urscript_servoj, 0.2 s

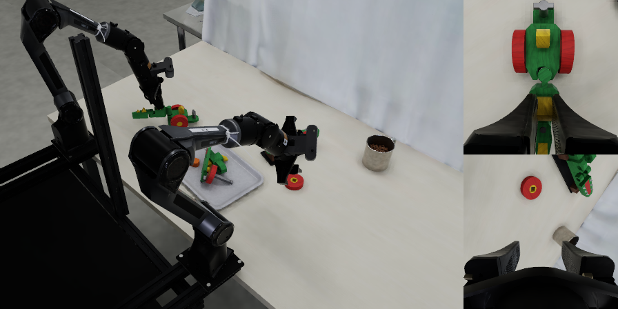R joints -18 61 -34 -2 27 63, 284 -315 186, 65 -3 -76, 69 46 56, 56. L joints -15 82 -38 -9 36 25, 252 211 97, 22 -15 -96, -55 -83 0, 14. Camera -424 -796 967, 52 52 -68, 71 -70 0
servoj([-0.3091, 1.0693, -0.5867, -0.0378, 0.4638, 1.1002]) # right
rq_move(111) # right
servoj([-0.2644, 1.4376, -0.6653, -0.1578, 0.6268, 0.4449]) # left
rq_move(220) # left

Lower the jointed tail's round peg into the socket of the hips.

rq_move(110) # right
servoj([-0.2613, 1.4432, -0.6549, -0.1478, 0.6056, 0.4350]) # left
rq_move(255) # left
